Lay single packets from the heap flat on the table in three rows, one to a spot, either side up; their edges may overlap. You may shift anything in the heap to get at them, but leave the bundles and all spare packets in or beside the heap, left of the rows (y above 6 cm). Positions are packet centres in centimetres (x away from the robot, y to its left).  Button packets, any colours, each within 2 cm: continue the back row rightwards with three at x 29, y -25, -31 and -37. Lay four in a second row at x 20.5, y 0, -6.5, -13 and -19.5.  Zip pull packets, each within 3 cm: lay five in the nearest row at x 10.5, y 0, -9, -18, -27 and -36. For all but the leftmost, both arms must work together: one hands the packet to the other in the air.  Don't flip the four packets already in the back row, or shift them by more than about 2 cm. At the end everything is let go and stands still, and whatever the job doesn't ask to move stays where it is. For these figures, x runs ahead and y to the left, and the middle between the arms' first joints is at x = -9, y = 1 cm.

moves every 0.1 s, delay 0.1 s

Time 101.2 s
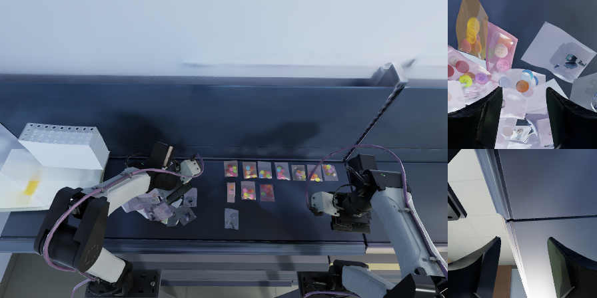C558 R600700308499600500510501600058 L464723340535590526550506414053

L500497500501500500495
L500497500501501500507
L501497500
L501497500
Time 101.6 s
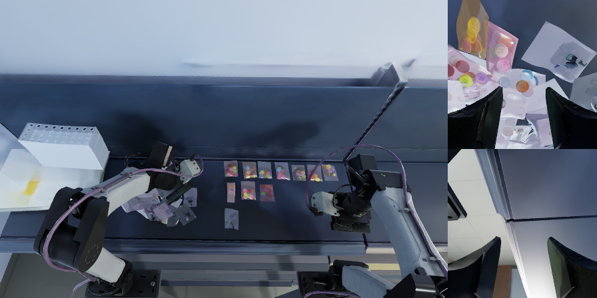C558 R600700308499600500510501600058 L464723340535590526550506414053

L501497500
L501497500
hold
hold
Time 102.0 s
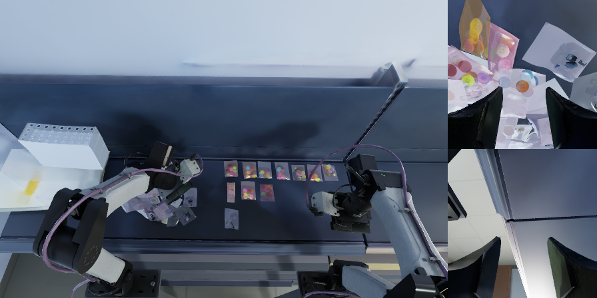C558 R600700308499600500510501600058 L464722341535590527550507414053

hold
L500490499
L500480500
L505467501
L510458504501501499500
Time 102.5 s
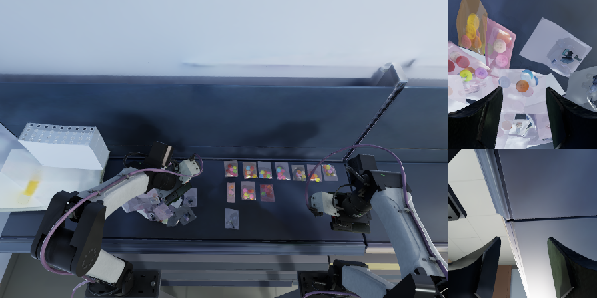C558 R600700308499600500510501600058 L464719340535590526550506414053

L522465503500503498500
L532476499499504498500
L540491496497505498500
L542499496497504497500
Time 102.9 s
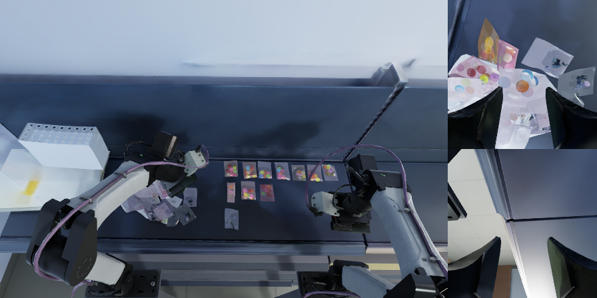C558 R600700308499600500510501600058 L473708341539588527543508410053

L543504500497503497500
L544507503497502497500
L547505507499502496500
L549503510501503495500
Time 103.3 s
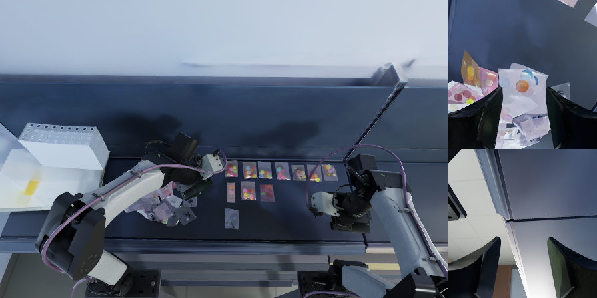C558 R600700308499600500510501600058 L486709338542588521536504407053

L550502512502503494500
L551503513502503494500
L552503512501503494500
L553503511501503494500
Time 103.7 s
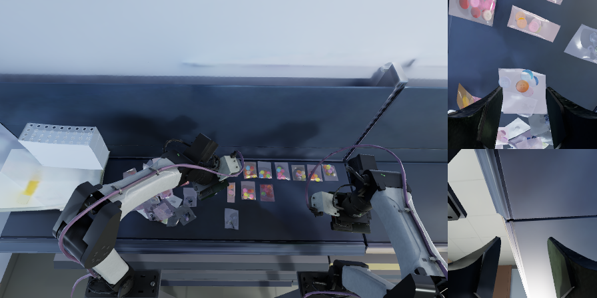C558 R600700308499600500510501600058 L499709339546587518530504405053

L553503510501503494500
L553504509500504493500
L553504509500504493500
L554505509500504493500
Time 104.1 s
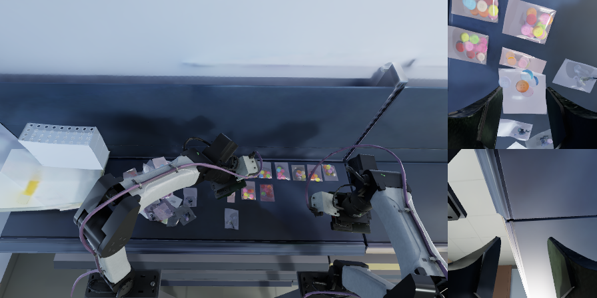C558 R600700308499600500510501600058 L513709339551585515524503403053

L555506508500504494500
L555506507500504494500
L554507506499504494500
L553508505499505494500
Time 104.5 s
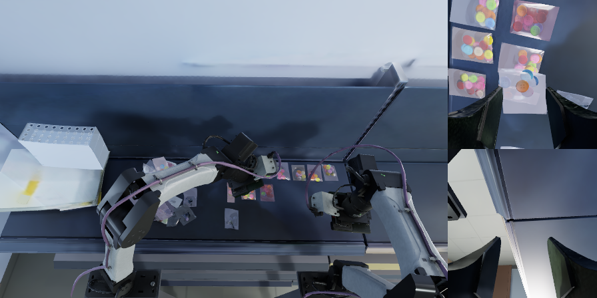C558 R600700308499600500510501600058 L528709340555583512517503401053

L552509505498505494500
L551510503497505495500
L550512501497505496500
L548513499496505497500
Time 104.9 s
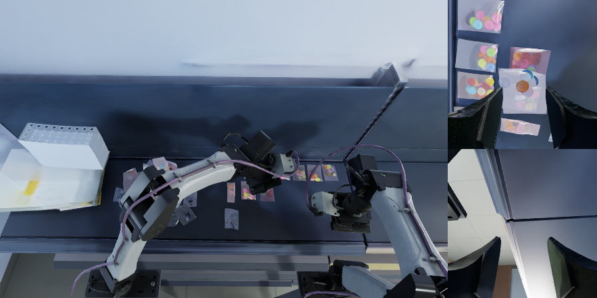C558 R600700308499600500510501600058 L544708342561579509510504401053

L545516497496505498500
L543517497495505499500
L539520497495504499500
L536523497495504499500
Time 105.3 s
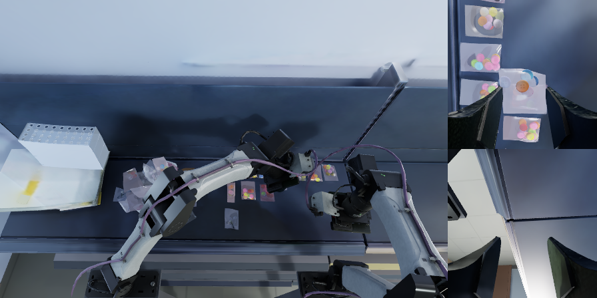C558 R600700308499600500510501600058 L558707343565576505504504400053

L523524495495503501500
L515530495495502502500
L510534496495501502500
L510535497496501501500
